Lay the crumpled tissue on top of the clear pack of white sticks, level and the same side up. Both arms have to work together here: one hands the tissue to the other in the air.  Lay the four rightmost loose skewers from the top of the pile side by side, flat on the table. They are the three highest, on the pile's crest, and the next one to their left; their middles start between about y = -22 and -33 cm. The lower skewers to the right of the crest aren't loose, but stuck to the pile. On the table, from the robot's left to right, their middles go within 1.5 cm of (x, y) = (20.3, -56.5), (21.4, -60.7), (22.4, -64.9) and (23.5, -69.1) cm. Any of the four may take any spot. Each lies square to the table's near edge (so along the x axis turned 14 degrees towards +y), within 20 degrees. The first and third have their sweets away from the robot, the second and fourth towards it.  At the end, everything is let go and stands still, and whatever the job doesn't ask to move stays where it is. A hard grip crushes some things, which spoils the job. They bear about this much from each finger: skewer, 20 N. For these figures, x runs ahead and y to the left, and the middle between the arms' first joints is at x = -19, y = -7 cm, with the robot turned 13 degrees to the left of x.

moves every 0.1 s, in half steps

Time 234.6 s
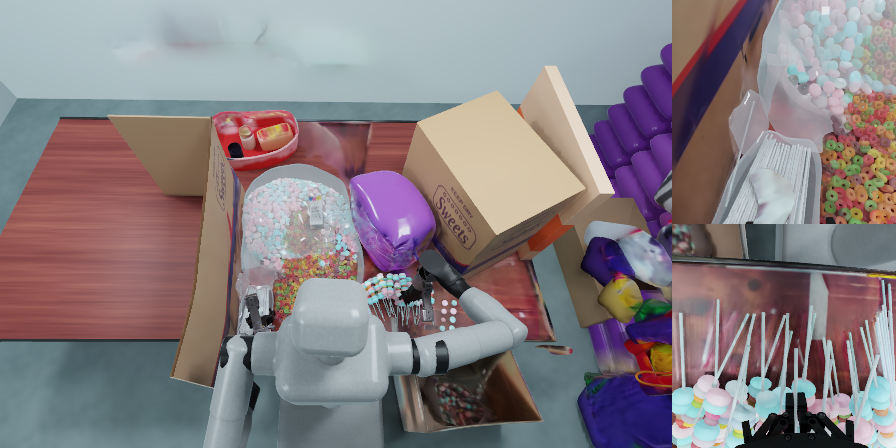C562 R576849351484597480402482495003e623752304 L432842337479571567595500530070e432764220

R500458500
R502444502
R502442502
R502466504
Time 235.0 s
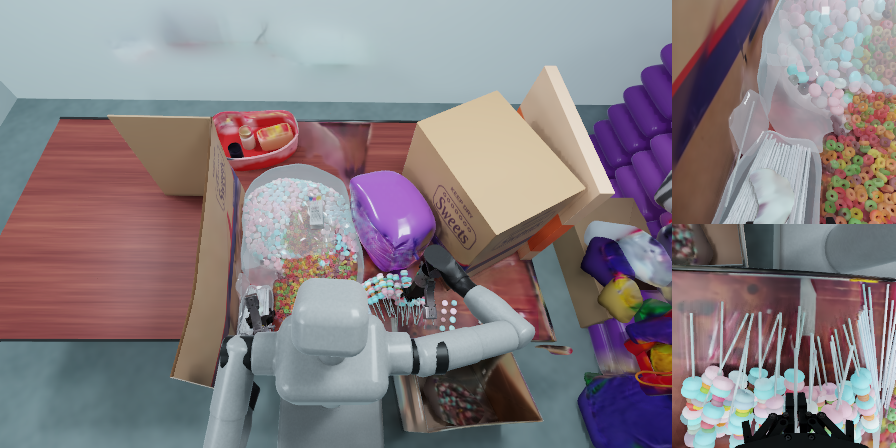C562 R576839351483597480402482495003e625747303 L432842337479571567595500530070e432764220

R502488504
hold
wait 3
R516504491498522496500
R531508484496544494500
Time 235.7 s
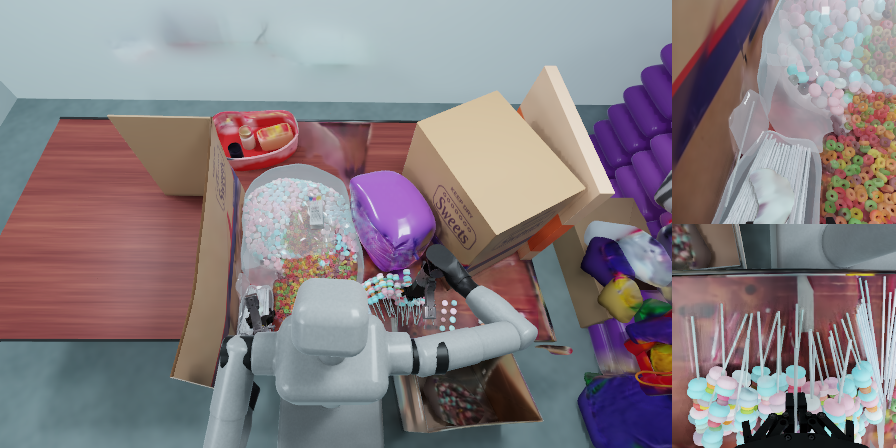C562 R577839351483597482402483506003e626745301 L432842337479571567595500530070e432764220

R555514473496566492500
R562518469494578492500
R570518462492582492500
R568518462490582493500
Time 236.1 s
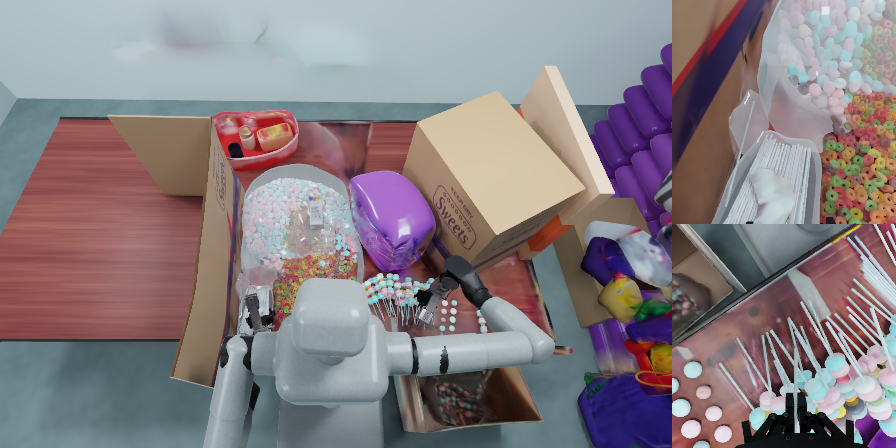C562 R589842346478597489420489558003e630736292 L432842337479571567595500530070e432764220

R570518464490582495500
R570518466490582497500
R581518470490584497500
R587516476492584498500
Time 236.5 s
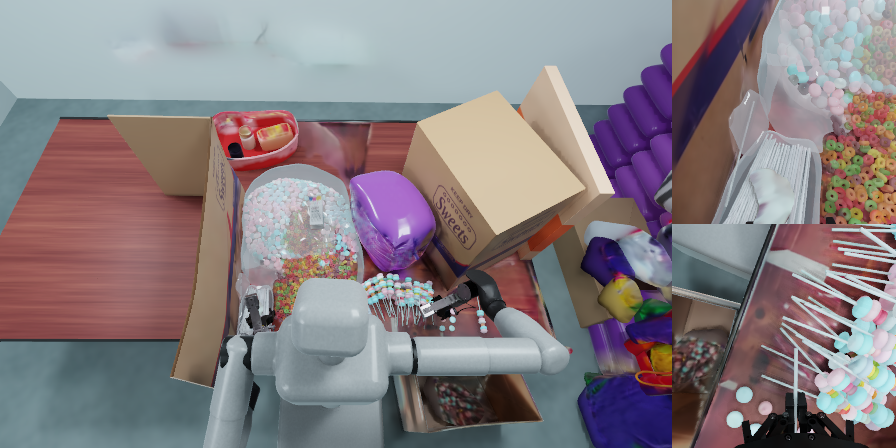C562 R602844341474596497468494595003e631728285 L432842337479571567595500530070e432764220

R597514483496584498500
R604514489498584498500
R612512494500582498500
R618510498502582498500
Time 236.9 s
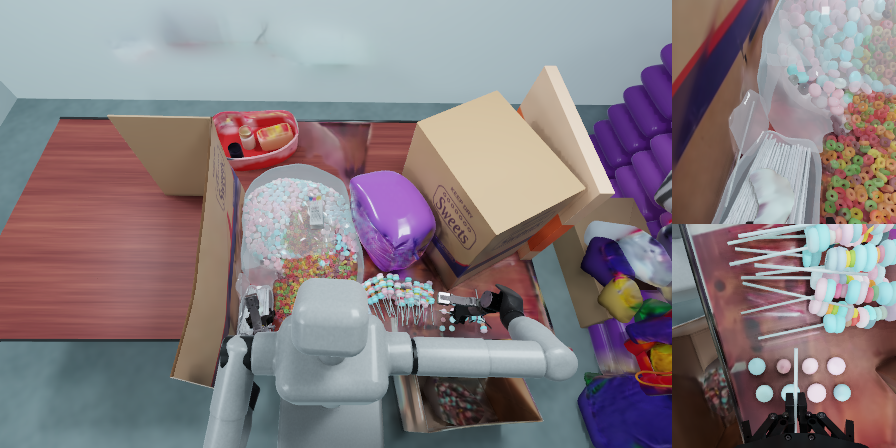C562 R622846341475596513529495596003e631722282 L432842337479571567595500530070e432764220

R626508506506584496500e498482506
R633508509506584494500e499490510
R637510507504582492500
R635508513505582490500
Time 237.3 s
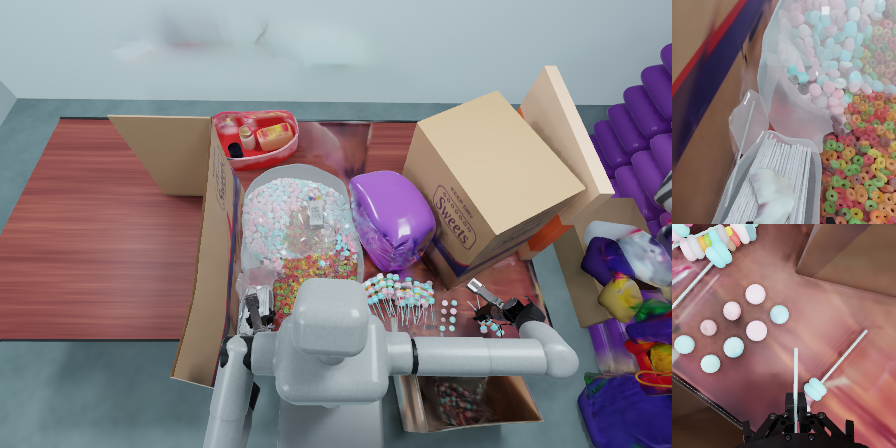C562 R649847344492595529579489560003e630721283 L432842337479571567595500530070e432764220

R629512521503580490500
R628514527503580490500
R605528553504566492500
R580542568500552496500
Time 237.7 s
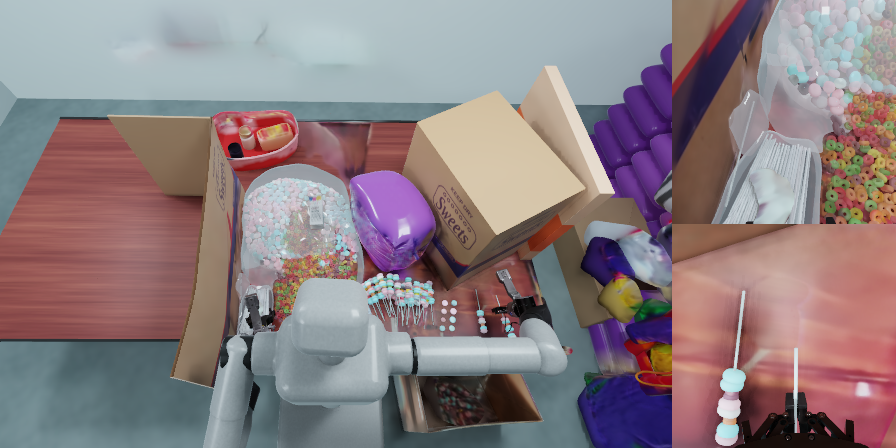C562 R671851348512595528597483517003e631729286 L432842337479571567595500530070e432764220

R546552570502534500500
R529550561502522500500
R514544535500512500500
R505534520
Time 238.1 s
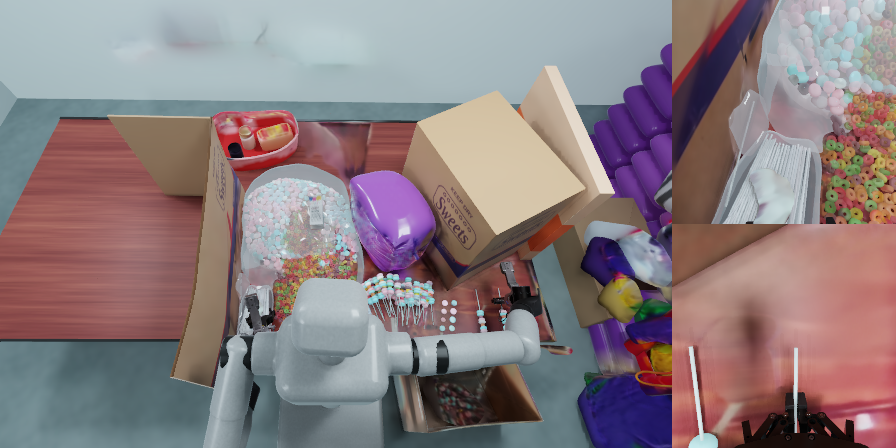C562 R678861359517595525598483499003e627747295 L432842337479571567595500530070e432764220

R502518506
R502508502e496514496
Re498510494
hold
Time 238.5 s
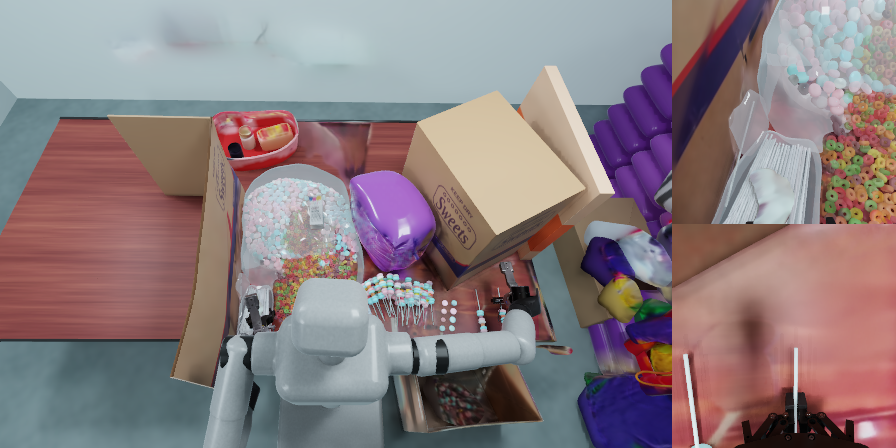C562 R678863360517595526598483499003e626750295 L432842337479571567595500530070e432764220

hold
hold
hold
hold
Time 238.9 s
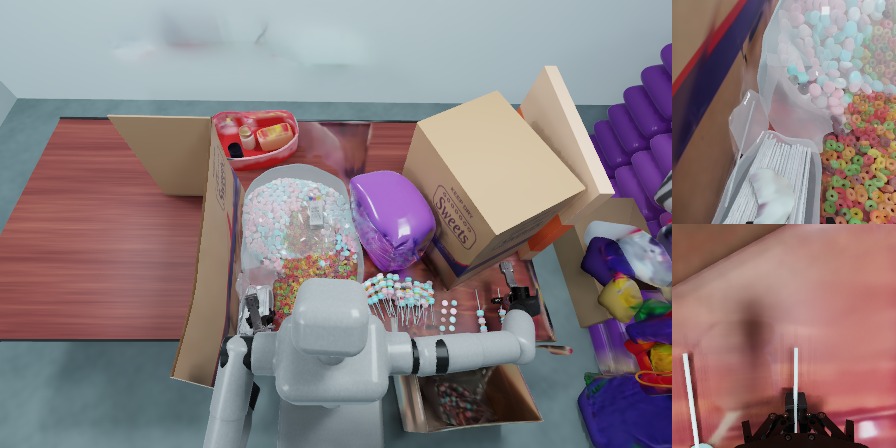C562 R678863360517595526598483499003e626750295 L432842337479571567595500530070e432764220

R500500500500500500509
R500500500500500500509
R500500500500500500507
hold
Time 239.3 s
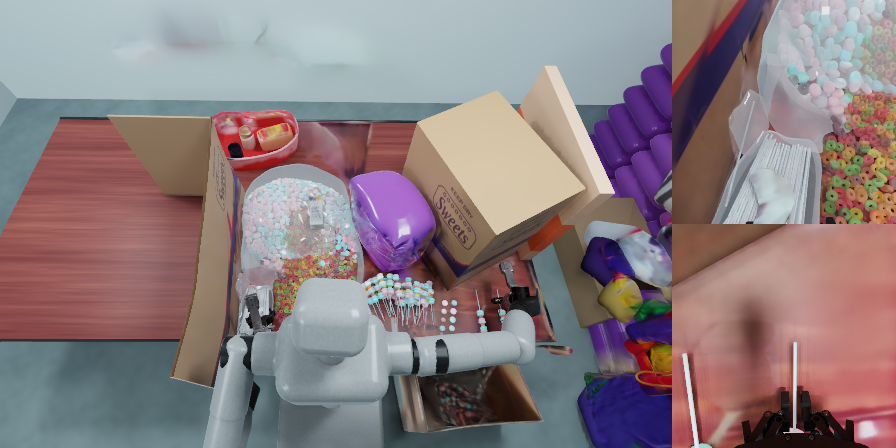C562 R678863360517595526598483499011e626750295 L432842337479571567595500530070e432764220

hold
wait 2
R489468491
R481438481
R450422469504498502500
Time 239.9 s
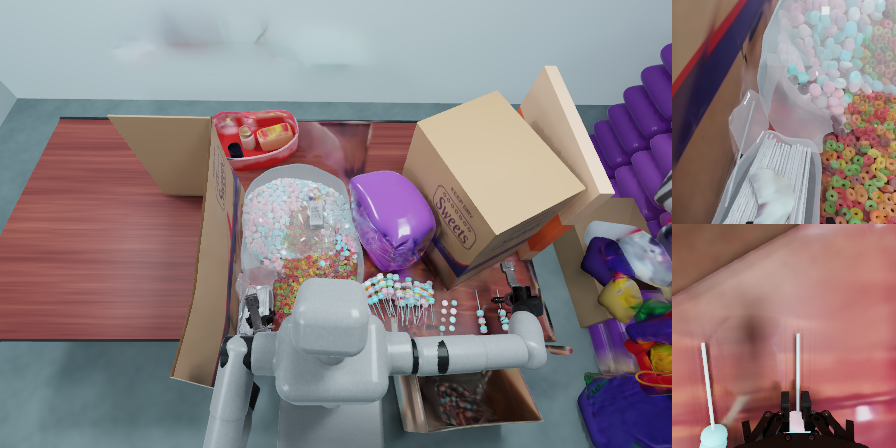C562 R675855358517595527599483498011e629741291 L432842337479571567595500530070e432764220

R414428458508496506500
R383452452508492508500
R375474448509492510500
R365484451509492512500
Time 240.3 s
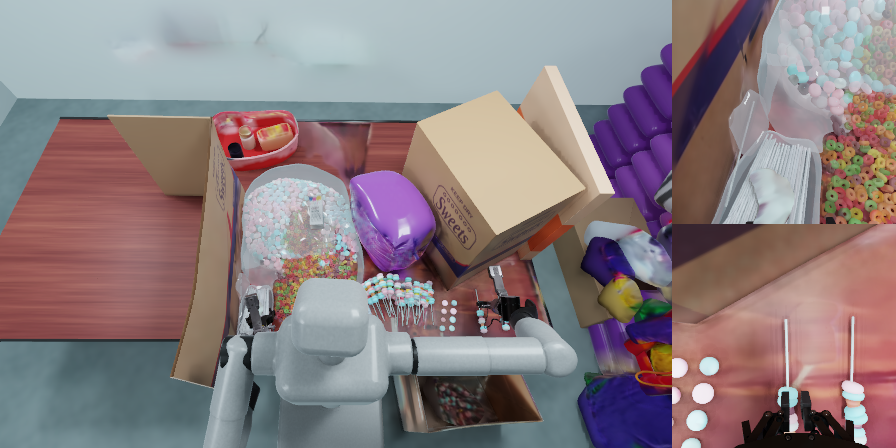C562 R652846351510593536599489500011e630720284 L432842337479571567595500530070e432764220

R369482453509494510500
R366482459509494510500
R364484463509496512500e491456511
R362484473507496510500e493470514
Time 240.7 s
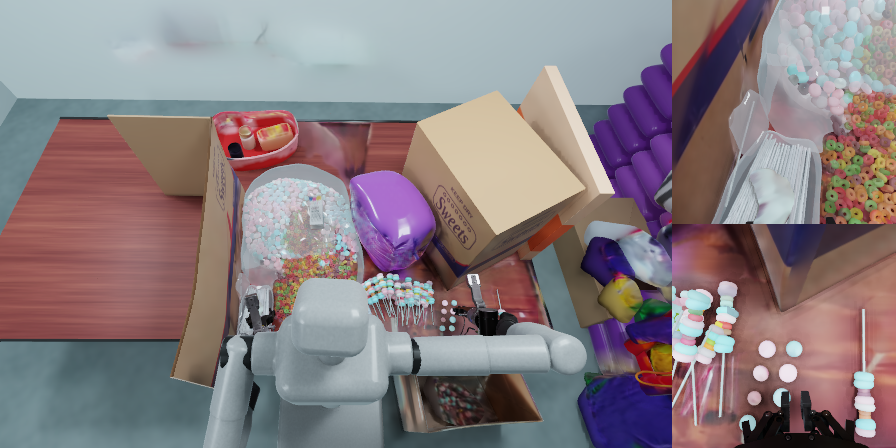C562 R625842345503590543600496503011e629711284 L432842337479571567595500530070e432764220

R363486477502494508500
R360486499502494508500
R363486515500496506500
R360488533498496504500
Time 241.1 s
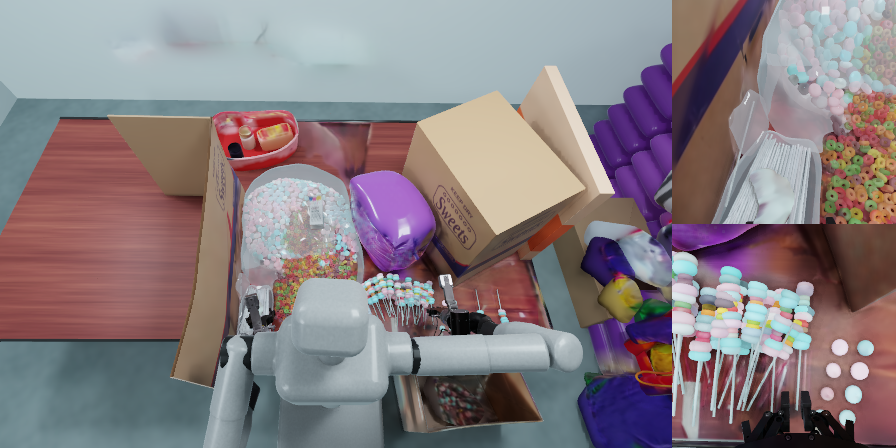C562 R599840345499590543600498506011e629714285 L432842337479571567595500530070e432764220

R360490545496494504500
R370494547500494504500
R386498542504496504500
R411506527504498504500
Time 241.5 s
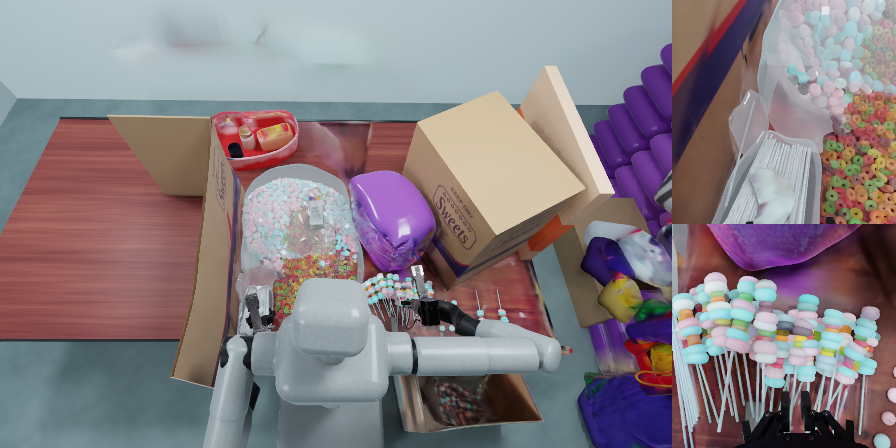C562 R576840352498591542600499509011e630733286 L432842337479571567595500530070e432764220

R431508520506500504500
R464506510
R486502503
hold
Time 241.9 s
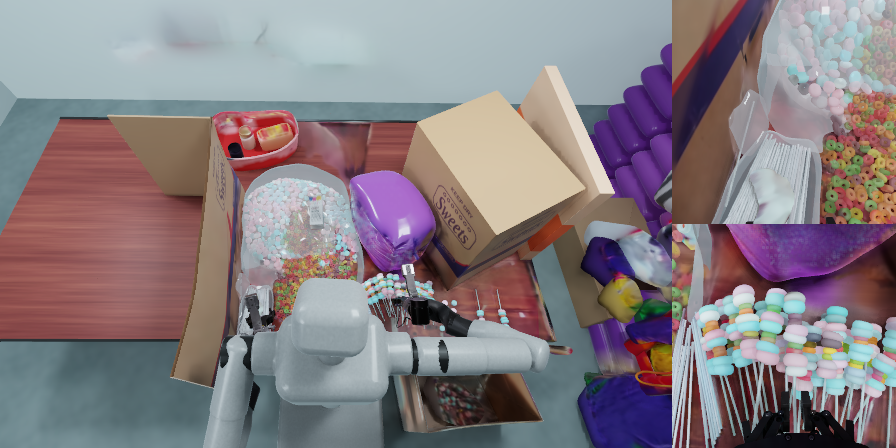C562 R569841354496590544600500509011e629741287 L432842337479571567595500530070e432764220

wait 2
R502516500
R504530498
R502534496
R500534496
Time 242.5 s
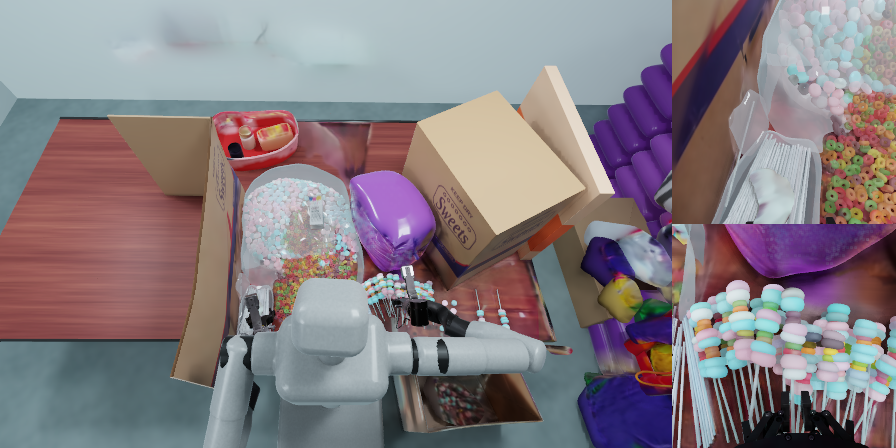C562 R570846354497590544600499509011e629745288 L432842337479571567595500530070e432764220

R498526498
R500520498
R500510498
R500506498
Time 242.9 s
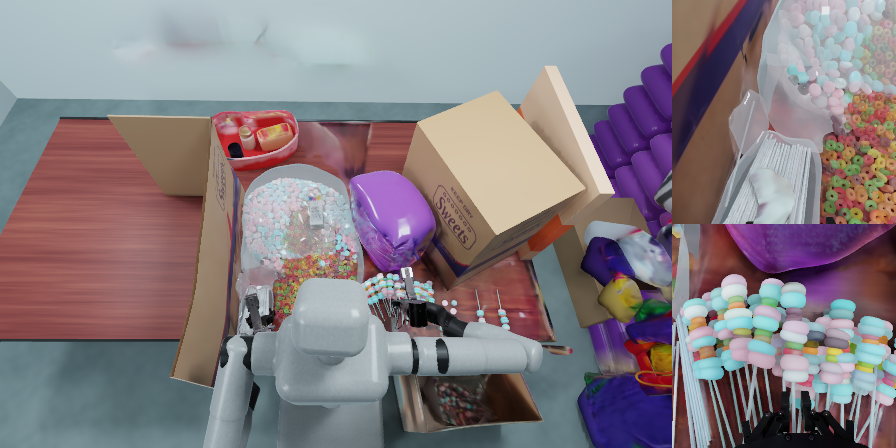C562 R570849354497590544600499509011e628747288 L432842337479571567595500530070e432764220

hold
hold
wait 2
R500500498500500500494
R500500498500500500494
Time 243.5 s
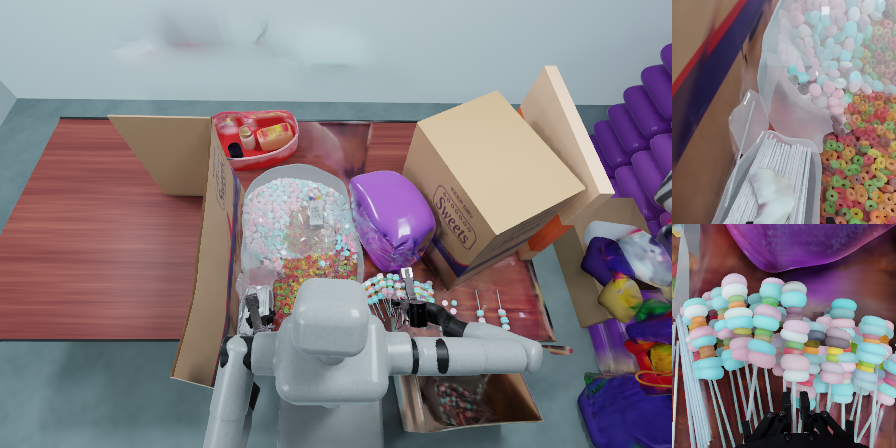C562 R570849354497590544600500509006e628747288 L432842337479571567595500530070e432764220

hold
hold
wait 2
R500478500
R500456500
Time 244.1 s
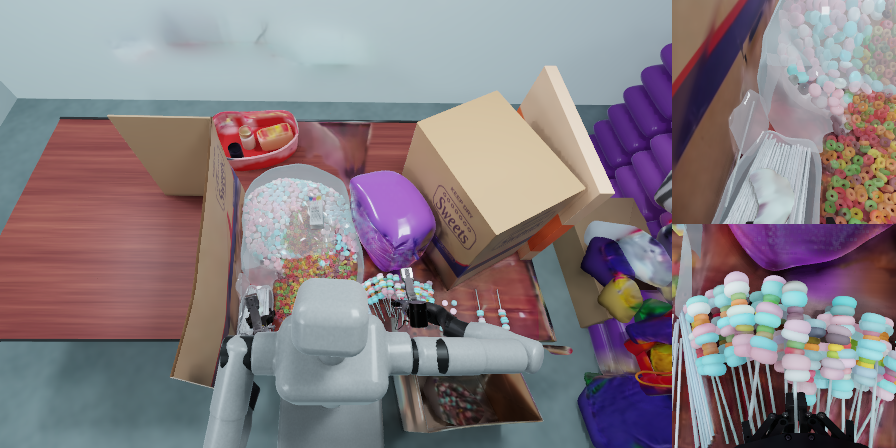C562 R570847353496590543600500509003e629745288 L432842337479571567595500530070e432764220

R500442506
R500438506
R502460506
R502484506
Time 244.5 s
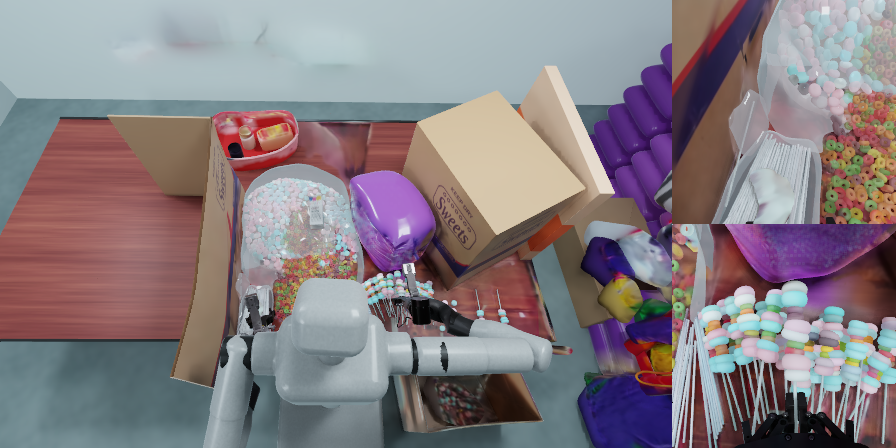C562 R570838354496590544600500509003e630738287 L432842337479571567595500530070e432764220

hold
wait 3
R534498494504502500500
R565498485506504502500
R607504468506504498500
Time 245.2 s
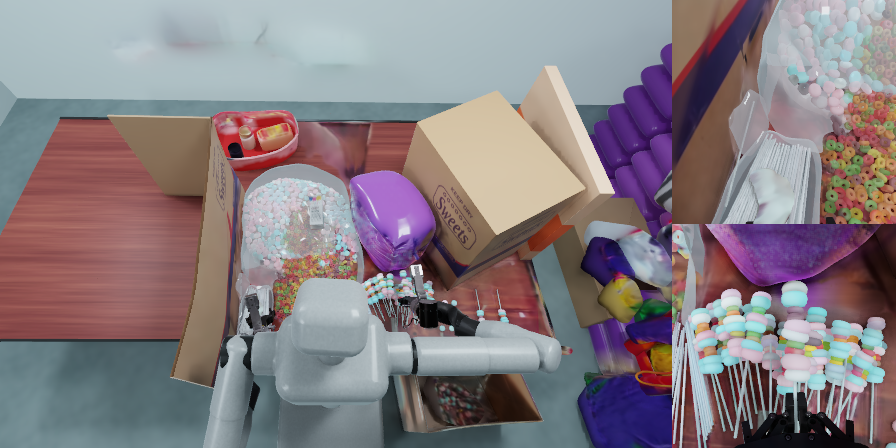C562 R575837353495588547600501508003e631731286 L432842337479571567595500530070e432764220

R626508461508504498500
R636520455508506496500
R636530453506504496500
R630540453504502498500
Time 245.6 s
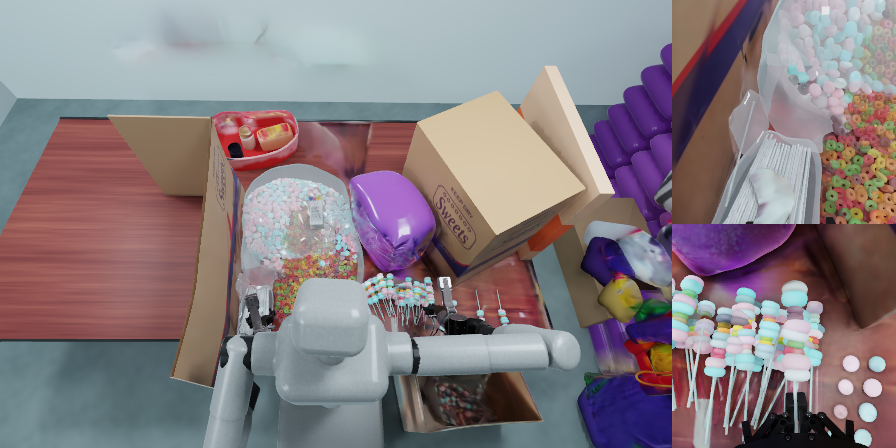C562 R602841346496584554600502505003e630714286 L432842337479571567595500530070e432764220

R630546455
R630546461500502496500e501510514
R631542471502502498500e503522512
R631536483
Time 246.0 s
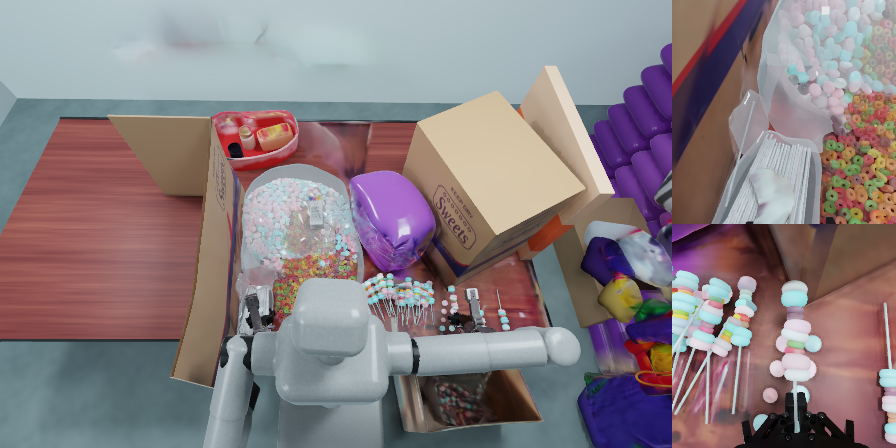C562 R627848341496583556600501504003e630716287 L432842337479571567595500530070e432764220

R634530493500502498500
R636520505500504496500
R635518509500504496500
R619520518
